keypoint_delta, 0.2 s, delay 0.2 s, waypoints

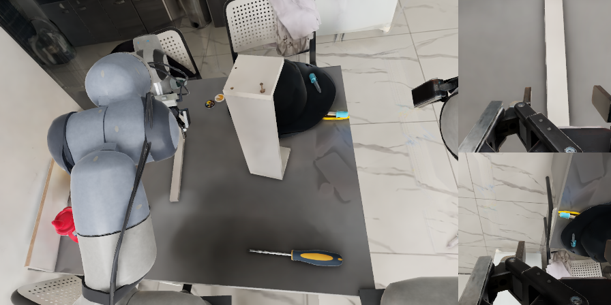R 301 483 364, -1 90 45, -100 0 -1, 88. L -371 808 591, 0 86 -50, -100 0 0, 69. Camera 868, -18 83 52, 98 21 0

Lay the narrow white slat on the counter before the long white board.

L499520498513499500486499500
